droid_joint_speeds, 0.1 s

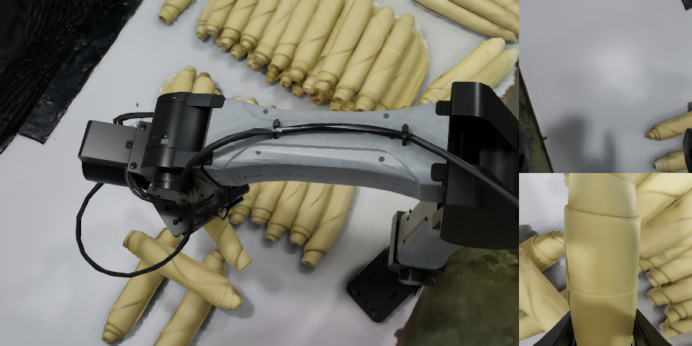R joints 39 94 78 -72 1 47, 232 -48 125, 3 0 -100, -15 -99 -1, 35. L joints 13 78 98 -84 6 10, 276 277 296, 45 0 -89, 3 -100 2, 98. Camera 61 9 796, 22 -20 -95, -66 -75 0

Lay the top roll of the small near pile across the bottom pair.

[0.45, 0.21, 0.15, 0.08, 0.04, 0.01, 0.65, 0.00, 0.00, 0.00, 0.00, 0.00, 0.00, 0.00]
